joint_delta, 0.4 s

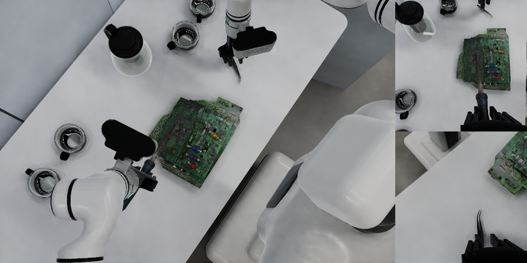R joints 51 95 -124 -37 -105 -75 51, 342 -254 42, -13 10 -99, 64 77 -1, 23. L joints -54 -72 129 90 94 76 -150, 337 145 186, 3 -23 -97, -99 -16 0, 19. Camera 187 144 1024, 12 -17 -98, -82 -57 0

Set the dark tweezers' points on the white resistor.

R506532499557499527468501 L500500500500500500500481
